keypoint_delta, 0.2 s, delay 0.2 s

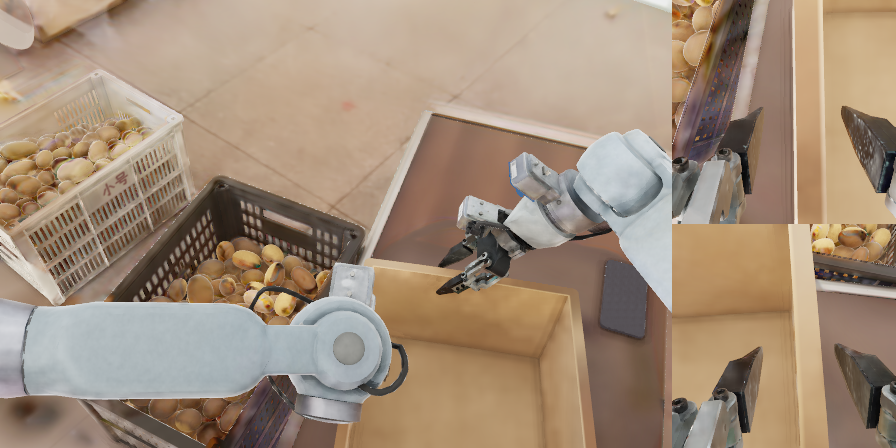R 158 735 546, -58 81 10, 17 0 98, 49. L 22 746 411, 7 89 44, 99 0 -16, 50. Camera 926, 0 75 66, 100 0 0

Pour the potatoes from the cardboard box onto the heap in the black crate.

R516439499494500479502499524 L500439488522498498480498507
